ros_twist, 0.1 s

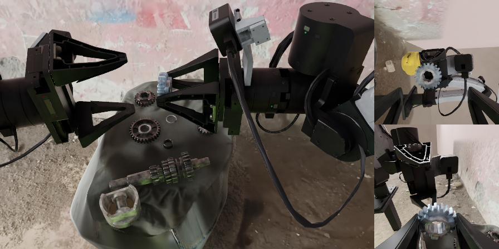R 249 -7 171, 9 99 -7, 100 -9 -4, 44. L 240 56 182, 27 -96 -1, -4 -3 100, 81. Camera -22 -17 408, 66 -3 -75, -2 -100 2

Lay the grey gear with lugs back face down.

right_twist: {linear: {x: 0.006, y: -0.002, z: 0.001}, angular: {x: 0.00, y: 0.00, z: 0.00}}
right_gripper: {position: 0.000}
left_twist: {linear: {x: 0.001, y: 0.004, z: 0.000}, angular: {x: -0.04, y: -0.04, z: -0.03}}
left_gripper: {position: 0.081}
